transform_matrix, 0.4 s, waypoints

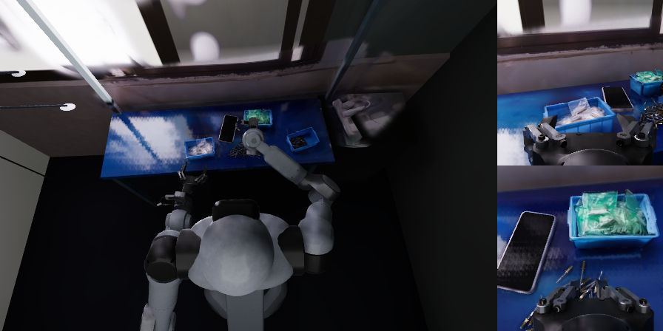R 577 -57 44, 50 0 -86, -2 -100 -2, 23. L 416 205 106, 95 -16 -25, -17 -98 -1, 90. Camera -39 -19 1201, 37 -2 -93, -4 -100 0
right matrix: 0.864 -0.025 0.502 0.577 -0.029 -1.000 0.001 -0.057 0.502 -0.015 -0.865 0.044; gripper: 0.023
left matrix: 0.249 -0.173 0.953 0.416 -0.053 -0.985 -0.165 0.205 0.967 -0.010 -0.254 0.106; gripper: 0.090

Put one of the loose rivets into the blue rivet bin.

right matrix: 0.900 -0.041 0.434 0.594 -0.039 -0.999 -0.012 -0.047 0.435 -0.006 -0.901 0.032; gripper: 0.021
